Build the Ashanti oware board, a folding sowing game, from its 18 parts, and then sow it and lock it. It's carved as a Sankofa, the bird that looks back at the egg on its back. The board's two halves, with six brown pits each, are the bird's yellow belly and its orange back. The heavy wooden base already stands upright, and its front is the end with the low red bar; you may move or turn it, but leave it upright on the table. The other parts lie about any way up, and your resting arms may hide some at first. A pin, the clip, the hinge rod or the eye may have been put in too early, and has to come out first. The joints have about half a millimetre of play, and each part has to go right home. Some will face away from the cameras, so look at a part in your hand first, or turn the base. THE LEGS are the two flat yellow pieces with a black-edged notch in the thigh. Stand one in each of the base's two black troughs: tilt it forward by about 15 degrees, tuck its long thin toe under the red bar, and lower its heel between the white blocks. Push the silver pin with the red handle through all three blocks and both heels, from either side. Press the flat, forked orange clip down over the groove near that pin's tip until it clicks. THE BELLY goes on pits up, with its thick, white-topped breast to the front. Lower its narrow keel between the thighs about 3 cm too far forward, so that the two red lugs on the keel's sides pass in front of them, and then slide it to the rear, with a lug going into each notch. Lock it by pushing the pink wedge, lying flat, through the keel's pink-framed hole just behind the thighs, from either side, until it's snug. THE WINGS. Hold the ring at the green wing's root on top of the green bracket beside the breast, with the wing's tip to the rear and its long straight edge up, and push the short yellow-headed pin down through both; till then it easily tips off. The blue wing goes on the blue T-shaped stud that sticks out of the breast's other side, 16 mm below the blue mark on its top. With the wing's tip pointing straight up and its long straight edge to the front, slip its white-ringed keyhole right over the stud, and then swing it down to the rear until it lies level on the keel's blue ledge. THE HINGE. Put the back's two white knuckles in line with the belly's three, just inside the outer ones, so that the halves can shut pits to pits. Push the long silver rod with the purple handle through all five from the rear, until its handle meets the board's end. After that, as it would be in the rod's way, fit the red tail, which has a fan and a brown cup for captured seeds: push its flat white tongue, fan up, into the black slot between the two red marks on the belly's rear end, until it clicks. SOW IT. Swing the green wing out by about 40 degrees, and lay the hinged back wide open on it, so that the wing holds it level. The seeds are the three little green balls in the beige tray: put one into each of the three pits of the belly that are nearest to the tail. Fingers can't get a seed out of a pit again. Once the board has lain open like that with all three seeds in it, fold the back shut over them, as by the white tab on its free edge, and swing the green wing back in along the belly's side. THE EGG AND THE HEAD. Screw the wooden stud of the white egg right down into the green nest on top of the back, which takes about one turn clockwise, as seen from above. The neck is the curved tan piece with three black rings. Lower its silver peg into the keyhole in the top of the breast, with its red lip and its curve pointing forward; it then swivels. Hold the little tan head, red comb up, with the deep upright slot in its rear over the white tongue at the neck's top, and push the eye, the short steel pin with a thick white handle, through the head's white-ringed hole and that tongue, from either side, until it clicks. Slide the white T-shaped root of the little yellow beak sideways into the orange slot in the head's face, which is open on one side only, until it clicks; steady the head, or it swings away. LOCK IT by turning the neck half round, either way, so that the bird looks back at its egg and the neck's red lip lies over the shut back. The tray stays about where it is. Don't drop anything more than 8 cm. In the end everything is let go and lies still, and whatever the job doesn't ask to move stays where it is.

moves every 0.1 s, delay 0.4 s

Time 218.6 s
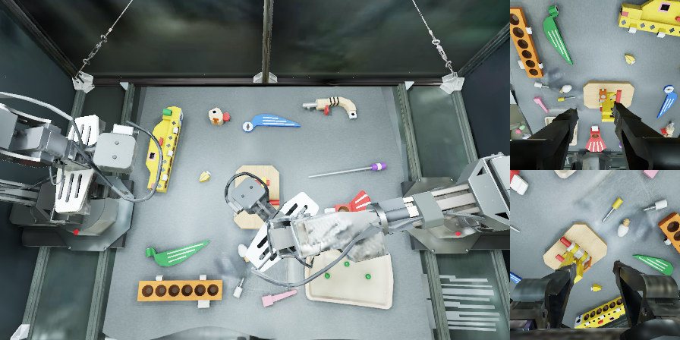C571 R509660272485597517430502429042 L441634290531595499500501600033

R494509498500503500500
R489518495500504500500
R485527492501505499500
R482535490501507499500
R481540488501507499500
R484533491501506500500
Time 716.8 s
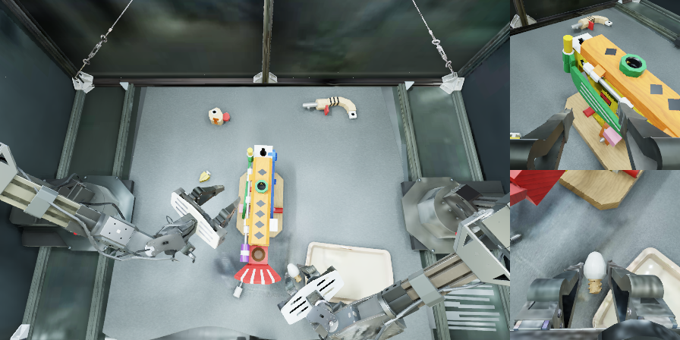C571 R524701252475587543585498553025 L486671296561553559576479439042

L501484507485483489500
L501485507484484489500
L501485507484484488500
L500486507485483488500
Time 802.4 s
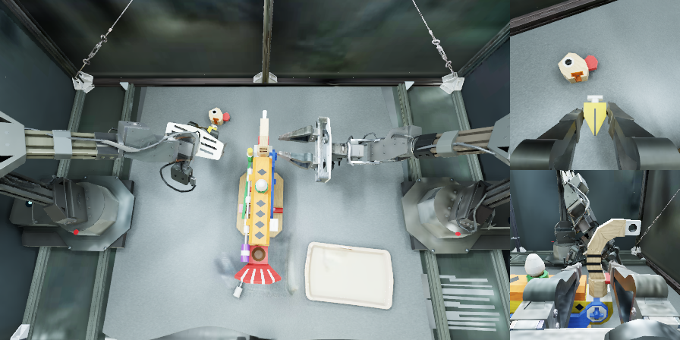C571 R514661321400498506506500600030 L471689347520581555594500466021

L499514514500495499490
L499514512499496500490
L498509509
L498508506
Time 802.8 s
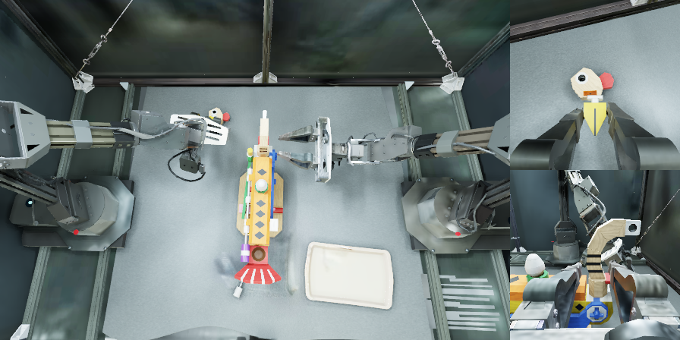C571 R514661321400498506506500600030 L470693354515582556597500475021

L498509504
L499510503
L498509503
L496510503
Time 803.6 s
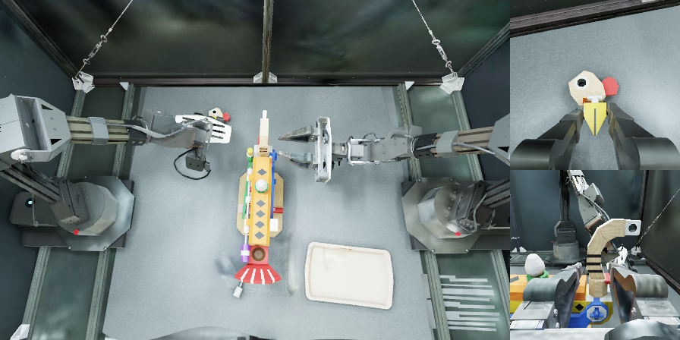C571 R514661321400498506506500600030 L471698357514582556597499477021

L493506501
L493506500
L493505501
L493505500
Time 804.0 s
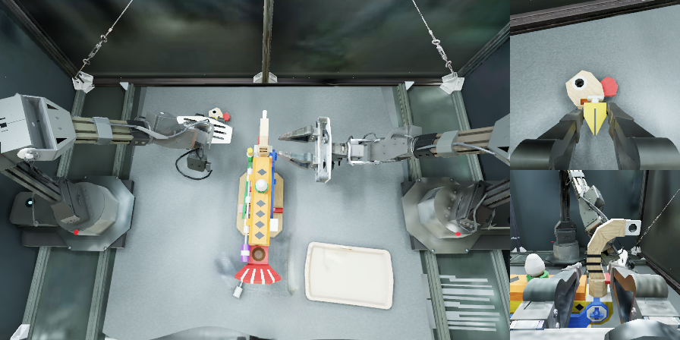C571 R514661321400498506506500600030 L472699357515581556597499477021

L496504501
L498502500
L498501500
hold
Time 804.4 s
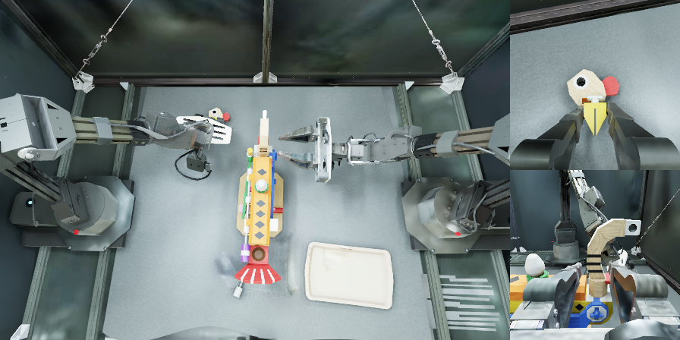C571 R514661321400498506506500600030 L471700357514582556597499477021

hold
hold
hold
L500501500
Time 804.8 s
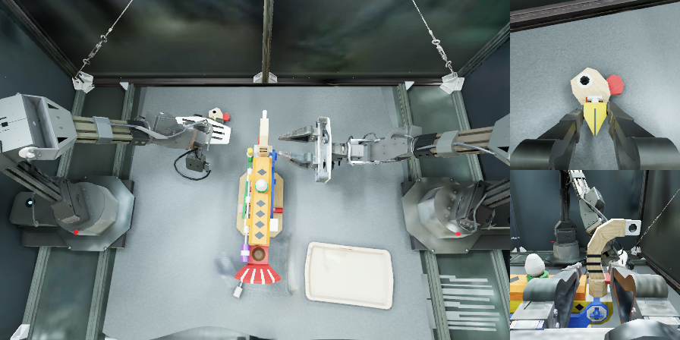C571 R514661321400498506506500600030 L470701357513582556598499478021

L500504500
L500505500
L499506500
L499506500
L500506500
L499506501
L500505500
L499503500
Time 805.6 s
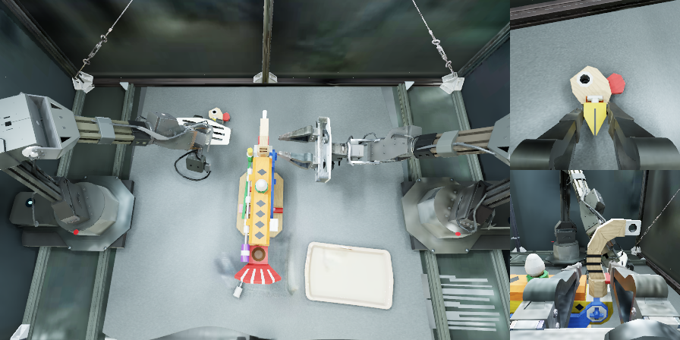C571 R514661321400498506506500600030 L470702357513582556598499478021

L500502500
hold
hold
hold
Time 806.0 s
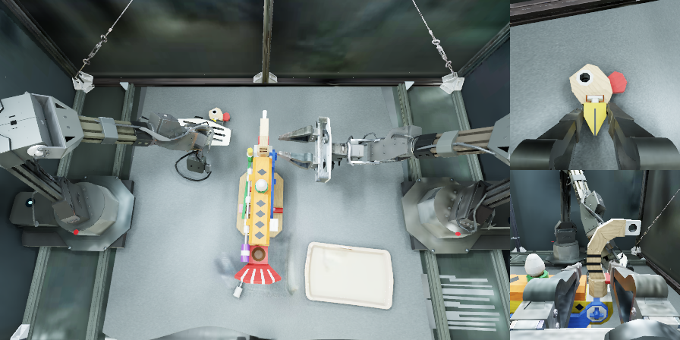C571 R514661321400498506506500600030 L470704357513582556598499478021

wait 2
L500502500
L499504500
L500505500
L500505499500499500490
L500505499
L499506498
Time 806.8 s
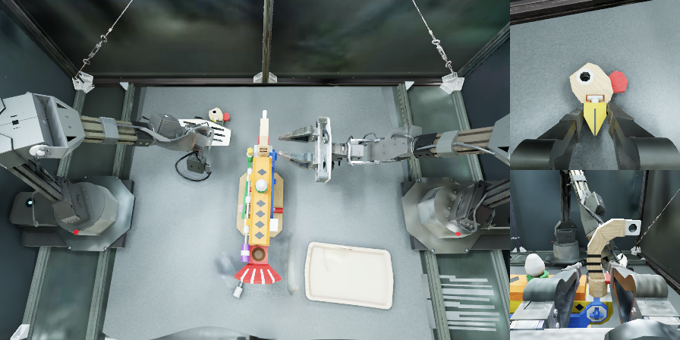C571 R514661321400498506506500600030 L470705357513582556598499478021

L499506498499499500490
L500505497
L500505497
L500505497
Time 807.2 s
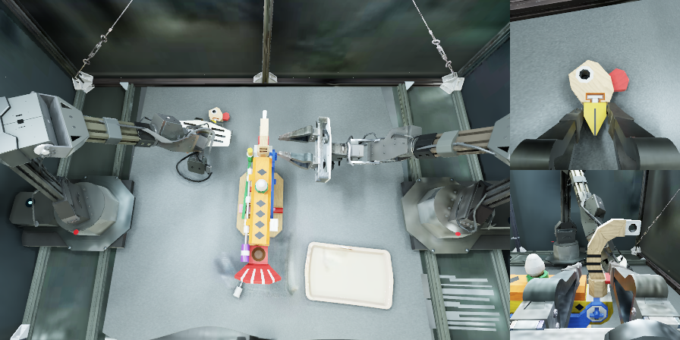C571 R514661321400498506506500600030 L469706357513582556598499479021

L500505497
L500505498
L499505497
L499505497
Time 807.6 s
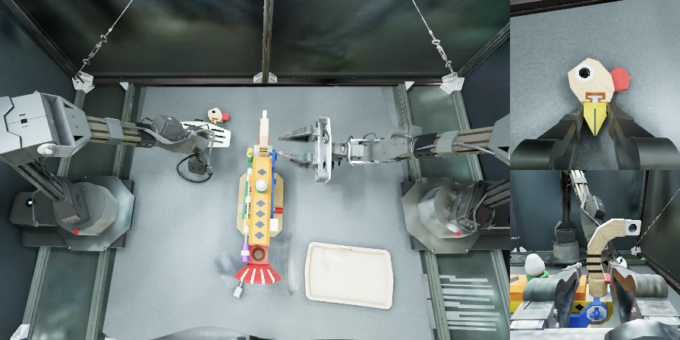C571 R514661321400498506506500600030 L469707357513582556598498480021

L500504497
L500504497
L500504497
L499505497
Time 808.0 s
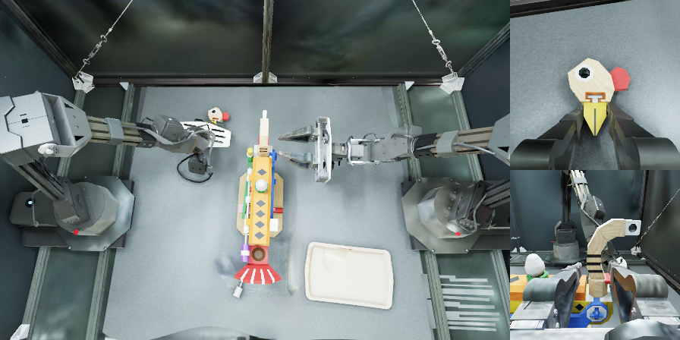C571 R514661321400498506506500600030 L469707357513581557598498480021

L500504497
L500504497
L500504497
L500504497
L500504497
L499505497
L500504497
L500506497
L500507498
L501507498
L501508498
L500509498
L500509497
L500509497
L500509497
L499509496
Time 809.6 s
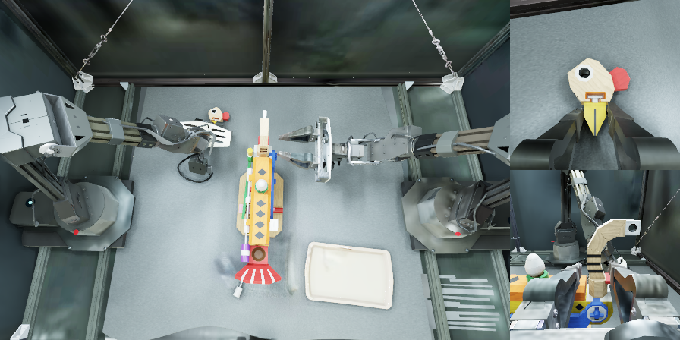C571 R514661321400498506506500600030 L470707358513581557598498480021

L499509497
L499509497
L499509496
L499508497
L500508497
L500508497
L499509496
L499509497
L500508497
L499508497
L500505498
L501501499499500500490
L500502499499500500514
L500503499499500500514
L500503499499500500511
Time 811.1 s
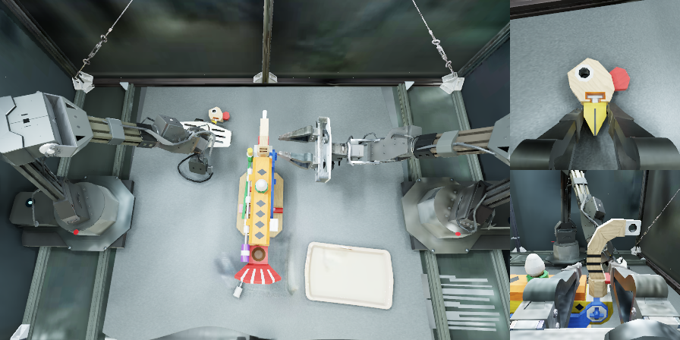C571 R514661321400498506506500600030 L470707358513581557598498480021

hold
L500498501
L500498501
hold
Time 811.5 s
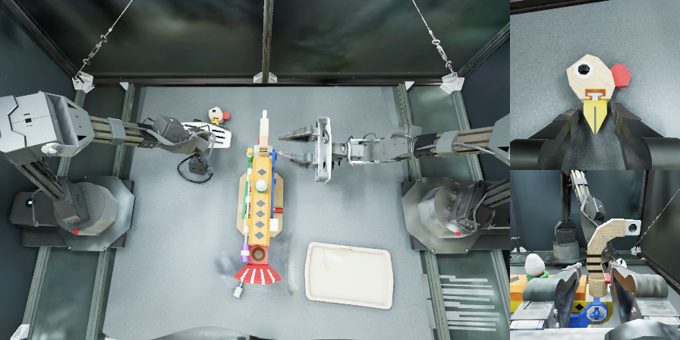C571 R514661321400498506506500600030 L470708357513582556598498480033

L500494500
L500490498501499499500
L500484495
L500480490
L500479488
L500480486
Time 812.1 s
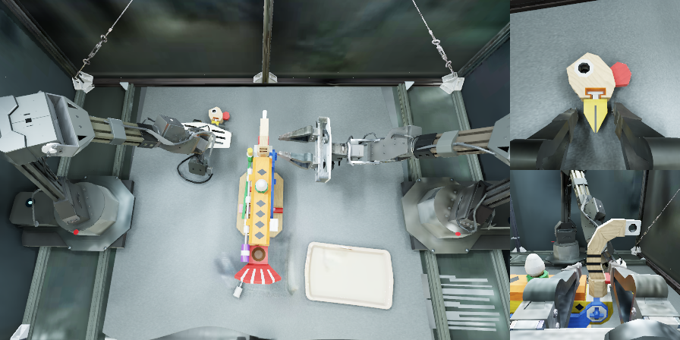C571 R514661321400498506506500600030 L469708357512582556598498481033

L501486491
L502491495
L503495498
L503495498
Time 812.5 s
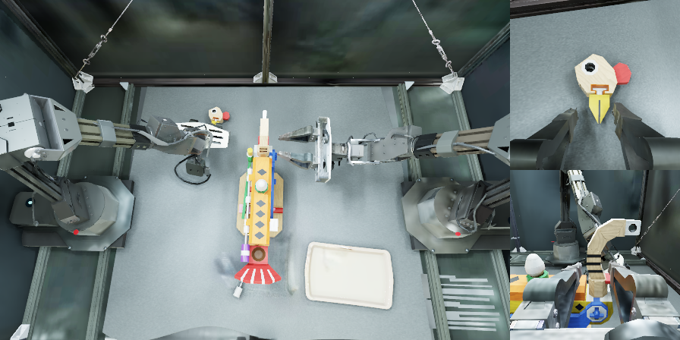C571 R514661321400498506506500600030 L468702354512582557598498482033

L503496498
L503496498
L502496498
L502498499
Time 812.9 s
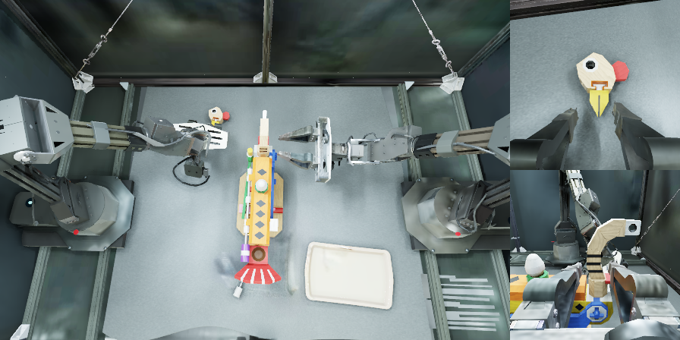C571 R514661321400498506506500600030 L468701354512582557598498482033

hold
hold
hold
R503493498500499501510
R506487497501499501510
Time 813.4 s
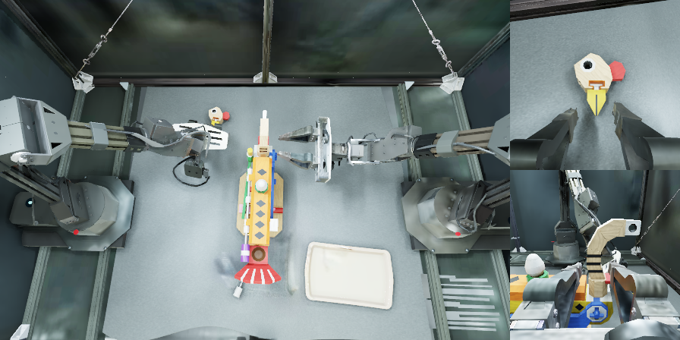C571 R514661321400498506506500600030 L468701353513581557598497481033

R507478493503497502507 L503495497
R506473492505495503500 L505491493501499499500
R501466488509492505500 L510483487502499498500
R497462486512491506500 L514478483503499497500
R492458484515489507500 L519470476503498496500
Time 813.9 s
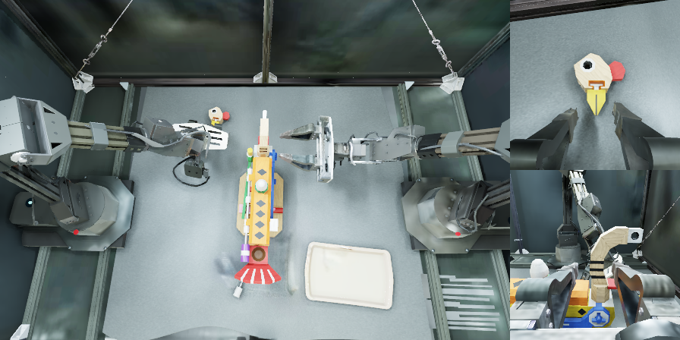C571 R514656319400496503503497600040 L468701353513581557598498481033

R490458482517488507500 L520465471503498495500
R490460482518488508500 L522460463502497494500
R490462482518489508500 L521458459501497493500
R492468484516491507500 L518462461499497493500
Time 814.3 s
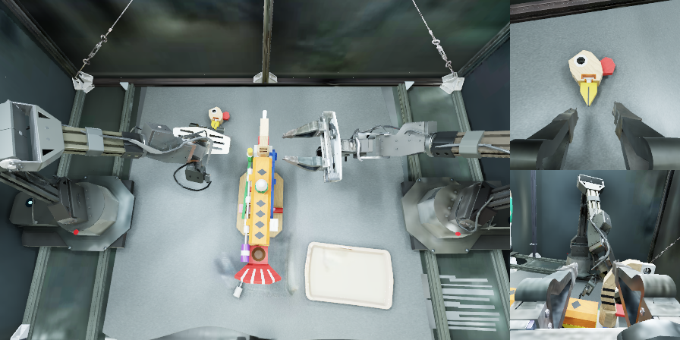C571 R514644312401491490492484598040 L471694347513579559598498481033

R493473486514492506500 L514466465498498493500
R494475486513492506500 L512469469498497494500
R496482490509495504500 L508479481498497495500
R496483491509495504500 L508479479498498495500
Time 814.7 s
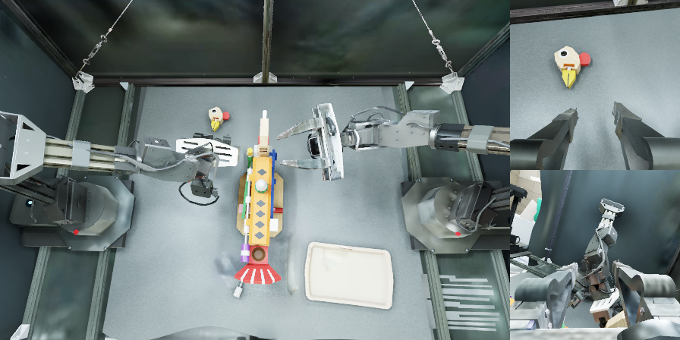C571 R511633306404487474481464591040 L478682333517577561598493482033

R495482489511494505500 L508476475496498494500
R494479487513493506500 L509471468496499494500
R496485492509496504500 L508480477497499495500
R496487492509496504500 L506480476496499496500
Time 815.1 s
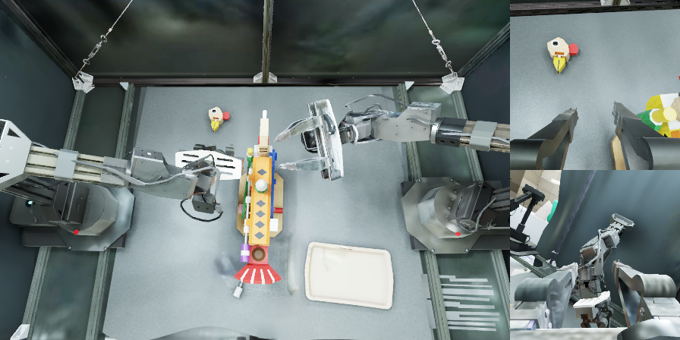C571 R510627301407487465475452584040 L480674325519578560598489484033

R496486491511495505500 L505477474495499495500
R495483488514493506500 L505473467495499495500
R496487493509496504500 L506480476496500496500
R495490493509496503500 L504481476495500496500
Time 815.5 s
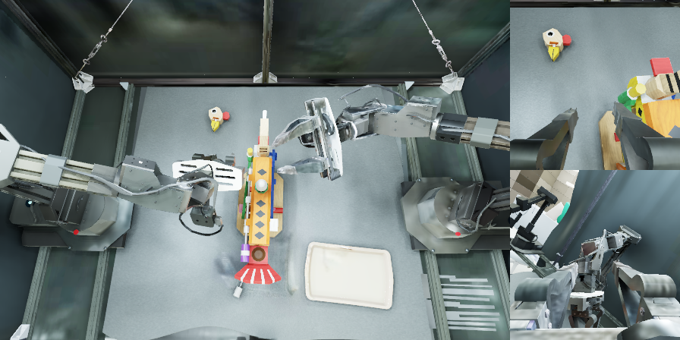C571 R509623298410488458472442577040 L482668316521579557598485485033

R494490492511495504500 L503477473494499496500
R494488491513494505500 L503473466493500496500
R495492494509496504500 L503480474495500496500
R495492495510497503500 L502481475494500496500
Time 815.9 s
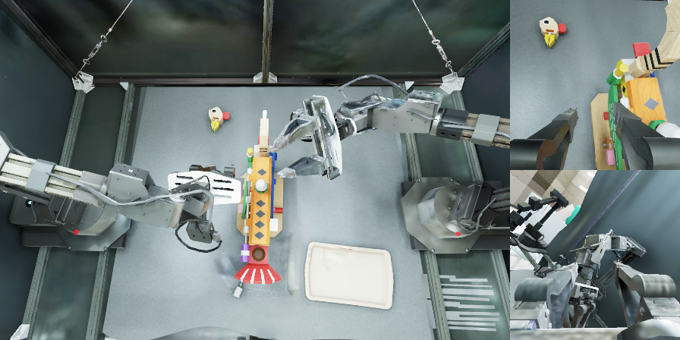C571 R508619294414490451470432567040 L482661306524581553597481486033

R495492494511496504500 L501478472493500497500
R494490493513495505500 L500473466492501497500
R495493496509497503500 L501481475494501497500
R495493496510497503500 L500481474494501498500
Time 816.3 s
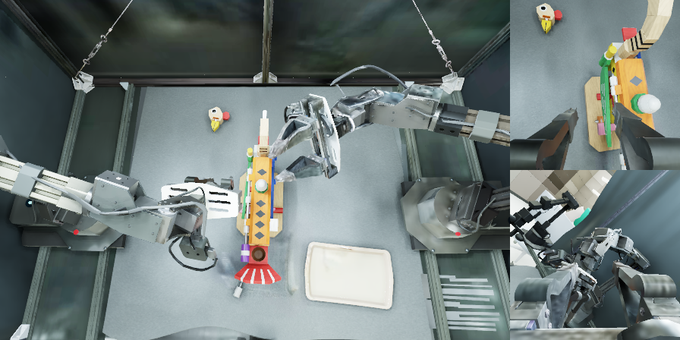C571 R507617291417494444468424556040 L482655297526584548597478486033

R494494496512496504500 L499480471492501498500
R494494494513495504500 L498476464491502499500
R495494497509497504500 L499483473493502498500
R495495497510497504500 L499484473493502499500
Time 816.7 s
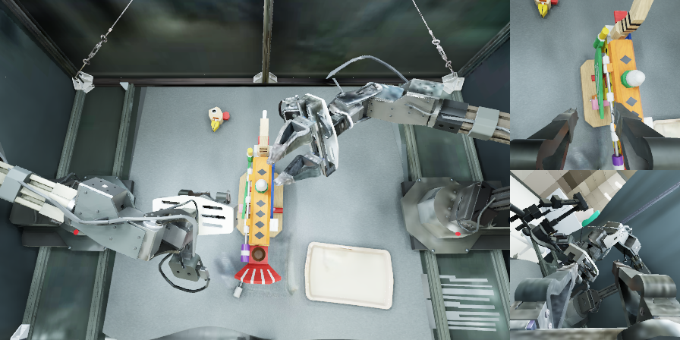C571 R507615288420499439467416544040 L482649288528586542596476485033

R494496497512496504500 L499483469492503500500
R493496497514495504500 L498479462491504501500
R494496498509497503500 L500486472494503501500
R494496499510497504500 L501491471494504502500
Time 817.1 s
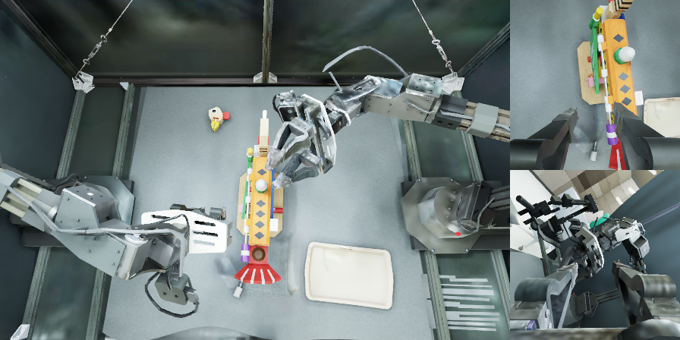C571 R506614286424505436468411532040 L480644278529589534595475484033

R493497499512497504500 L502492466493505504500
R493497499514496504500 L502491458492507505500
R492498500515496504500 L505499455493508506500
R492498501515496505500 L510508457494509506500
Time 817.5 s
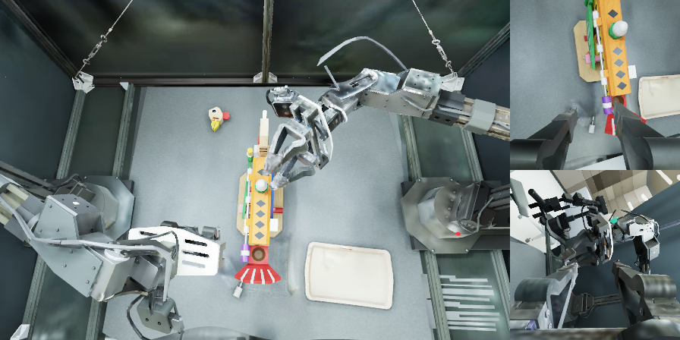C571 R505614285427512433468407518040 L479638268529592526595475482033

R492499502514496505500 L512513459494509507500
R491500503514496504500 L515520465495507507500
R491501504515496504500 L516527471497506506500
R491501504514497504500 L516529476498505506500
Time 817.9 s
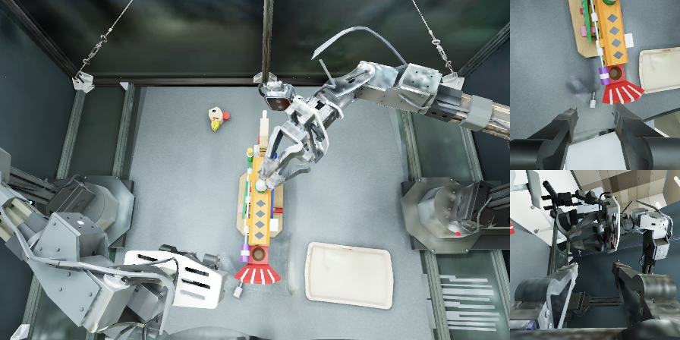C571 R503615284430521432470404501040 L480638254524596516595480475033

R493499503510498503500 L513520482498503504500
R493499504509498503500 L510517487498502502500
R493499505508498503500 L510516490498502501500
R493498505507499503500 L509517492499502502500
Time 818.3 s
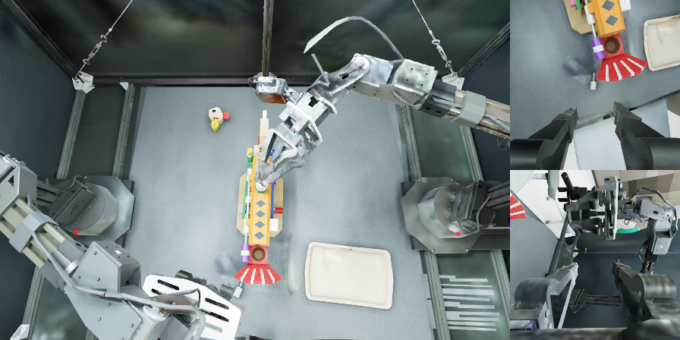C571 R501616285433531432473405483040 L484647244517598511594488468033

R494498503506499503500 L506517494
R494497503505499503500 L506514495
R494498503504499503500 L505512496499501502500
R494497503504500503500 L504511496
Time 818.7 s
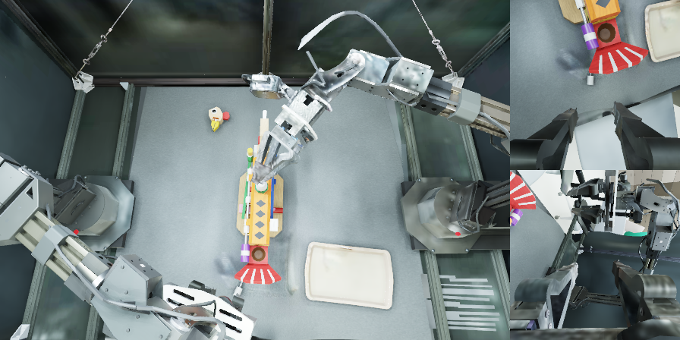C571 R500618286435537434474407474040 L487652240515598510593490465033

R494496503504500503500 L504510497
R495495503504500503500 L504510498
R495496502503500503500 L504510498500500502500
R495495502502500503500 L504508499
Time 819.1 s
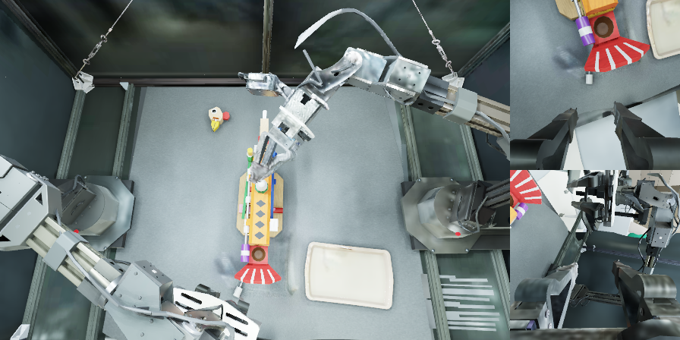C571 R500619287436540435475408469040 L488656239513599509593491464033

R495495501502500503500 L503504499
R496495501501500503500 L503500499
R496495501 L503500500
R496495501 L503500500
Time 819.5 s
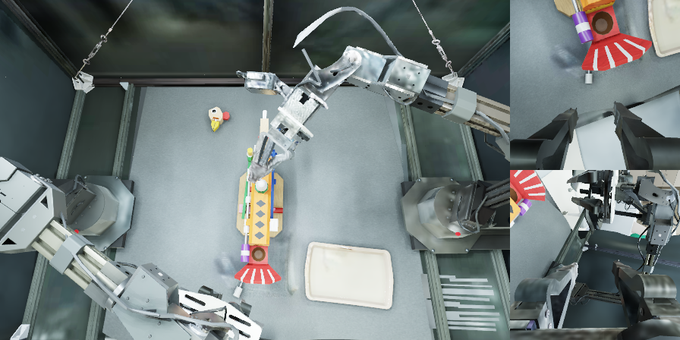C571 R499619287436542436475409466040 L488659238512599510593493463033

R497495501 L504500499
R498497500 L503499500
R499497500 L503499500
L502499500
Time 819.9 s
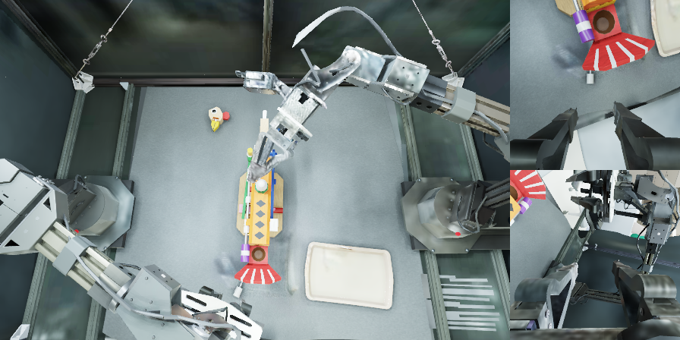C571 R499619287435542436476409465040 L488659238511599510593493463033

hold
hold
hold
hold
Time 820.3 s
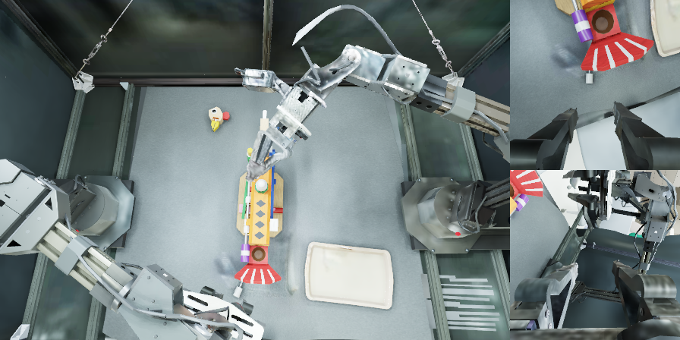C571 R498618287435541436477409465040 L489659238511599509593493464033

R497505504506499500500 L503515498500501501500
R494507508511498501500 L505529496500501502500
R492509510514497501500 L506541496500502504500
R495507507509498500500 L502530499501501503500
R494508509510498500500 L500531500501501503500
R493510512513498500500 L499536500501501503500
R492512514514498500500 L499541500501501504500
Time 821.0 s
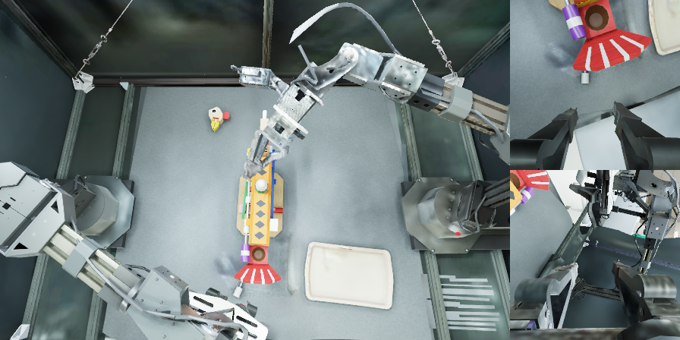C571 R496619290435546439479413456040 L491666237510599508592493463033

R490514517517498500500 L497542502501501504500
R488516522519498499500 L495544503501501503500
R491513517515499499500 L494533504
R489516520515499499500 L493530503
